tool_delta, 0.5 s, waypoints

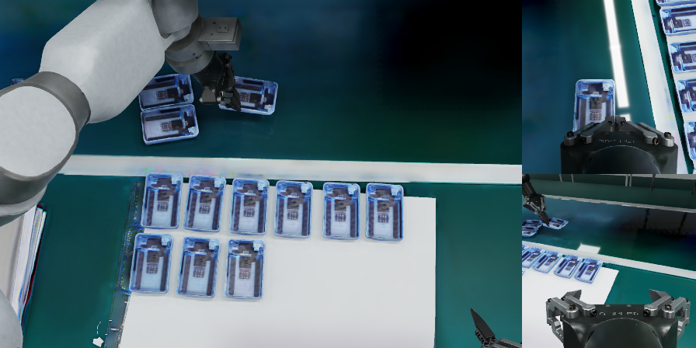R 338 840 130, -20 60 78, 97 1 25, 102. L -39 964 486, 33 94 -4, -15 1 -99, 2. Camera 1020, 0 94 35, 100 0 0

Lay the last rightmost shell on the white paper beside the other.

L510509496497501501498
